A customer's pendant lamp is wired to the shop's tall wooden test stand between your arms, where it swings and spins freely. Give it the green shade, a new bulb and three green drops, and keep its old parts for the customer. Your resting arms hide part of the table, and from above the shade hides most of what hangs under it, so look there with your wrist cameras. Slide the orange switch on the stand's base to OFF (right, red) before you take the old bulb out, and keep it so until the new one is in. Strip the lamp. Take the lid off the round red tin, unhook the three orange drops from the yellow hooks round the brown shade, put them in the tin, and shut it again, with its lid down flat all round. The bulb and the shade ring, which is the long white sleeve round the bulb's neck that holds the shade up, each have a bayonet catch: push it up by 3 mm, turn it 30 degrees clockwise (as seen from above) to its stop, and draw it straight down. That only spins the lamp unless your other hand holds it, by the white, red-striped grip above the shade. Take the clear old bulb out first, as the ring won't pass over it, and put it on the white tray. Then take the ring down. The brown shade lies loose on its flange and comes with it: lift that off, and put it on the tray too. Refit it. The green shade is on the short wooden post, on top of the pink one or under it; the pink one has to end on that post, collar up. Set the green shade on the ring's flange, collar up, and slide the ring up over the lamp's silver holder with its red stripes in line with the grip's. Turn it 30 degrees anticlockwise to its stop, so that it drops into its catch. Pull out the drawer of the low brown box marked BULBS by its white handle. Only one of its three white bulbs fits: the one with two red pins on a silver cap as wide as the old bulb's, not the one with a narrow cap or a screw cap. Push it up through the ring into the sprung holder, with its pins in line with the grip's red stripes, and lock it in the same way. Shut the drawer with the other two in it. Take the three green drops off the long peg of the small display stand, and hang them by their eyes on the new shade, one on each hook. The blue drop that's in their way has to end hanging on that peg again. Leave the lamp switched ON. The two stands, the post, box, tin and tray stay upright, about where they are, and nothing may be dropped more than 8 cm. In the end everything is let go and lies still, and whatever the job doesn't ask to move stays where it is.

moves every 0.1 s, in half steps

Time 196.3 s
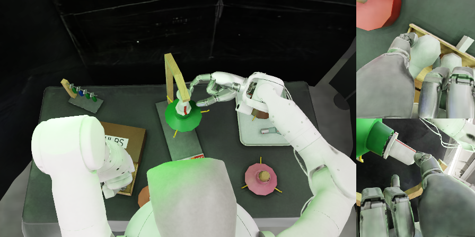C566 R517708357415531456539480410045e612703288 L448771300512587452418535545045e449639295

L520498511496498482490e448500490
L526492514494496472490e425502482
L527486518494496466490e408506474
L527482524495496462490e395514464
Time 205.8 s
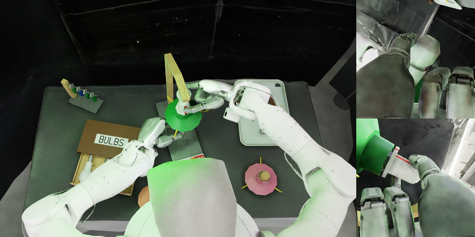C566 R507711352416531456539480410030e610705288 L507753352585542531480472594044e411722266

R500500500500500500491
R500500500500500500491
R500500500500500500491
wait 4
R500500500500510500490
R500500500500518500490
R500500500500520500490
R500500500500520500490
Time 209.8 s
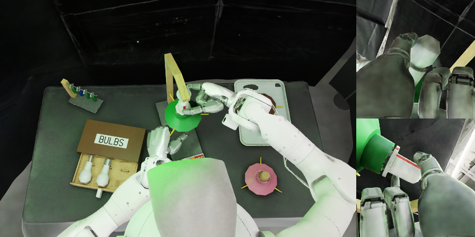C566 R507711352410531470524480405045e614706284 L507753352565540565442471576044e427739249

L500512497
L499510499
L500510497
L500508500
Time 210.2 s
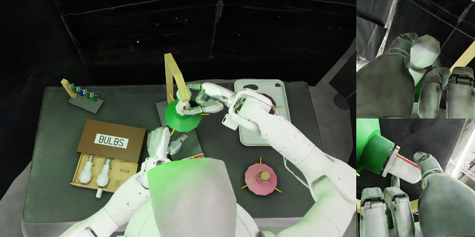C566 R507711352410531470524480405045e614706284 L507754352565541564442471576044e428740249

L500506500
L500504500
L500504500
L501504499
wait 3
L499504499500500500523
L499504499500500500523
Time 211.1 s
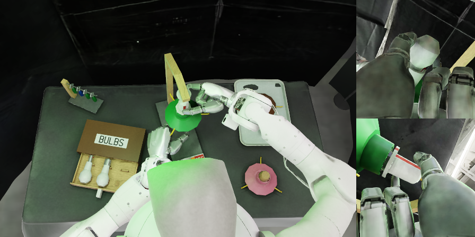C566 R507711352410531470525480405045e614706284 L507754352565541564442472576053e428740249

L500502500499500501515
hold
hold
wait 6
L491498492e497502483
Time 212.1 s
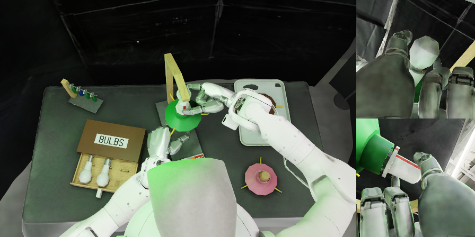C566 R507711352410531470525480405045e614706284 L507754352564542564442471577061e428740247

L473492470500500497500e494504446
L456490456e491504421
L463494463e492500434
L483500483e497500472
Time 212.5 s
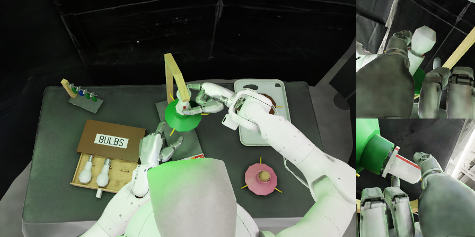C566 R507711352410531470525480405045e614706284 L500752345565541564442472577061e426740236

L497500497
hold
hold
hold
L497500500499500501467
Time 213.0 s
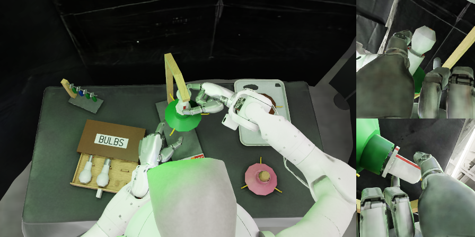C566 R507711352410531470525480405045e614706284 L500752345565541564442472577052e426740235

L496500499499500501467
L497502500500500500490
Le508504491
Le508504491
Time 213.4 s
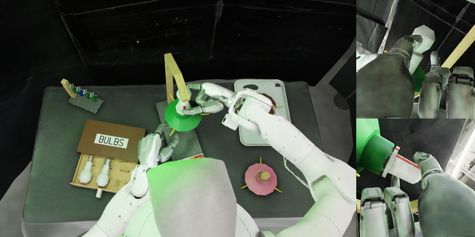C566 R507711352410531470525480405045e614706284 L499752345565541564442472577028e427741235

hold
hold
hold
L494500497499498499500e504502493
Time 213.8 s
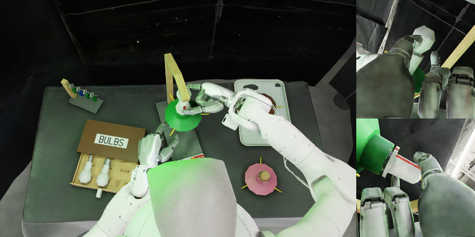C566 R507711352410531470525480405045e614706284 L499752345565541564442472577028e427741233

L479504496494492492500e511504474
L456510490487484485500e519504452
L431518482481476479500e526502431
L405530471477470475500e533496412
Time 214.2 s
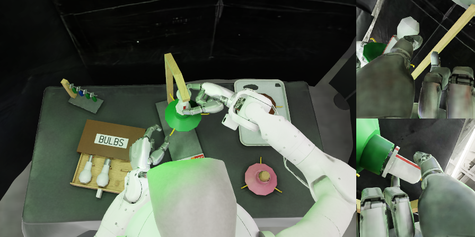C566 R507711352410531470525480405045e614706284 L487755342560540569429488569028e431741222

L382542457473464473500e539488398
L362548440473460476500e542476392
L345552420473456479500e544462387
L338552399473454485500e544450389
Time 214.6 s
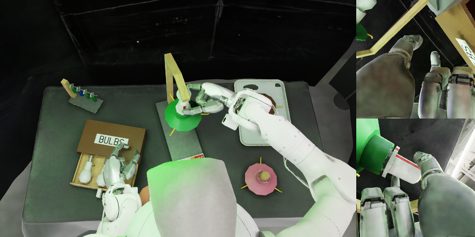C566 R507711352410531470525480405045e614706284 L456764328545545577411513544028e440735200

L339546384474456492500e545438398
L353534378475462497500e542434409
L370520381477468500500e538432425
L392510393483472503500e532438442
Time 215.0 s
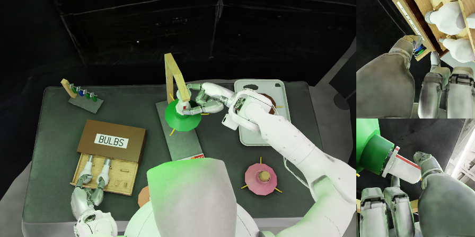C566 R507711352410531470525480405045e614706284 L426770304524558578403520515028e448722182

L423502416487480504500e524452459
L457498449492490503500e515470476
L484498482e506490491
L497500497
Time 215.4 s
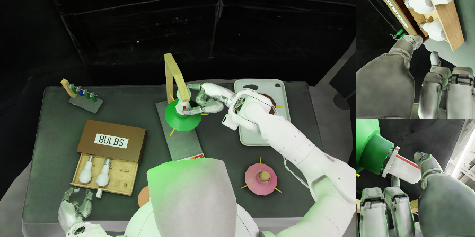C566 R507711352410531470525480405045e614706284 L418770295518562576402519507028e450716178

hold
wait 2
L499524499496510504500e492504503
L493572496487536507500e469514514
L484600490482552507500e451522524
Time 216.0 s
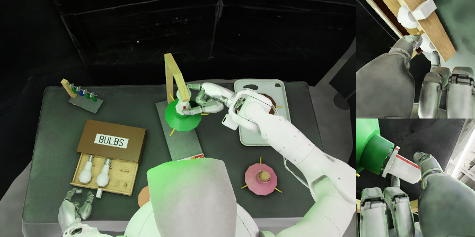C566 R507711352410531470525480405045e614706284 L417781294529568568404517523028e447718179

L484576487486538503500e459516521
L491530494494516500500e482506510
L497504500
hold
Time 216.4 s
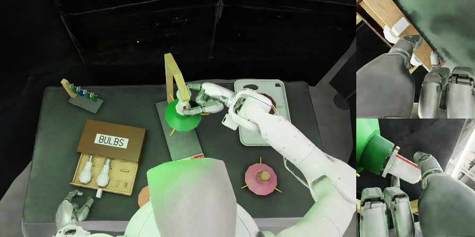C566 R507711352410531470525480405045e614706284 L416787293536571561408518534028e442720183

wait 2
L504500521e497514511
L515502568e489542540
L522500600e482558561
L519494583e483544551
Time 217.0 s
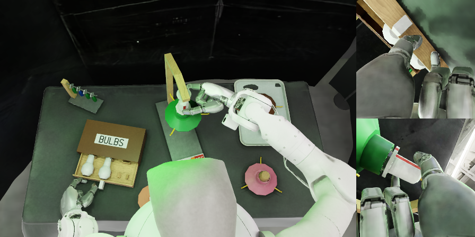C566 R507711352410531470525480405045e614706284 L419787307536571561408518534028e440727189

L507496538e492518523
L500500506
hold
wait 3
L504502521e499512516
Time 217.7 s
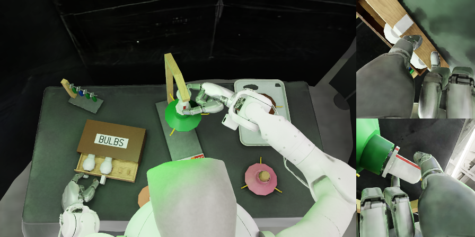C566 R507711352410531470525480405045e614706284 L419787310536570561408518534028e439730194

L515504568e495536551
L522500600e491550578
L518492585e491536567
L507494538e495514528
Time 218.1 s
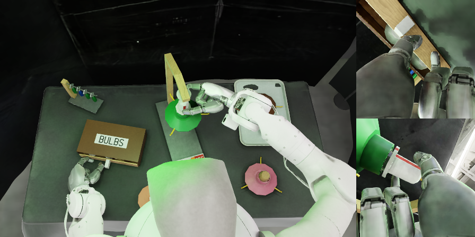C566 R507711352410531470525480405045e614706284 L423787326536570561408518534028e438737204

L500498508
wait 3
L501500501
L501500504
L501500507
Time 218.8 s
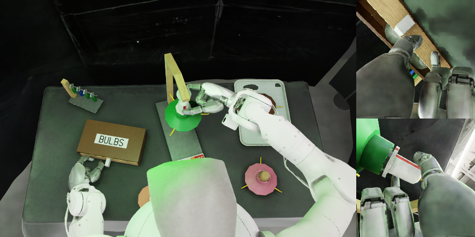C566 R507711352410531470525480405045e614706284 L423787327536570561408518534028e438737205

L500500500
L500500500
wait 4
L499476490
L497450480
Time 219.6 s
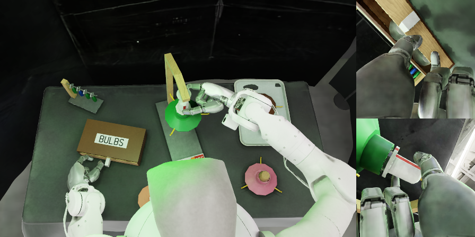C566 R507711352410531470525480405045e614706284 L422783326536570561408518534028e438737204

L494442477
L494444477e521492473
L497470486e524500487
L500496494
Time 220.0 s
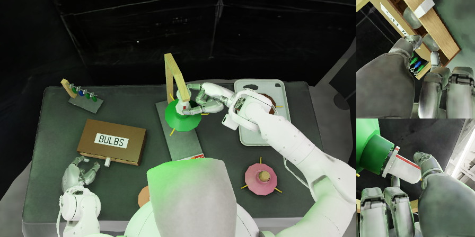C566 R507711352410531470525480405045e614706284 L422775322536570561408518534028e439735200

hold
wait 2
L502492513503504503500e487500507
L506474545507518510500e455500529
L509452576511532517500e418496554
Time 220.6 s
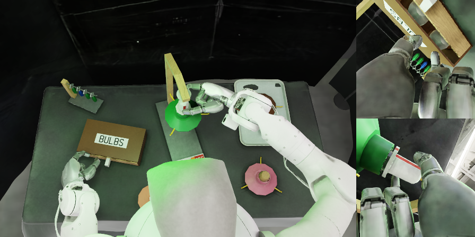C566 R507711352410531470525480405045e614706284 L423771329539570560411512543028e433734204

L508436589513538524500e397484570
L502430586513538527500e396472574
L496438569510532524500e414468564
L495460542504520516500e447474543
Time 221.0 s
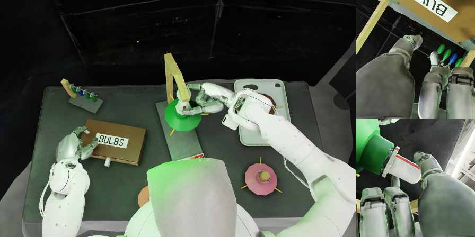C566 R507711352410531470525480405045e614706284 L423758344541572556423494564028e415730217

L497484517501506507500e480490517
L499496504
hold
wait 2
L504502504500502500500e499500504
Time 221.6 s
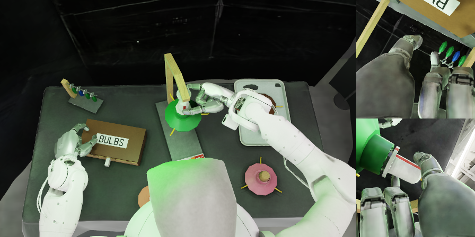C566 R507711352410531470525480405045e614706284 L423757346540573555425493565028e413729219

L513508518501506501500e497504520
L527514535501514504500e495506540
L539518552504520507500e492506557
L543520562504522510500e489504571
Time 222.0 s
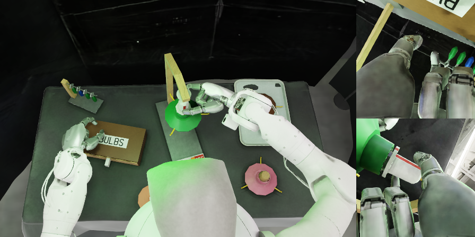C566 R507711352410531470525480405045e614706284 L429761354544574551433489573028e411730228

L544520569504526516500e488498581
L542520572504530521500e486490588
L530518572503530525500e486482591
L516514569503528528500e488472589
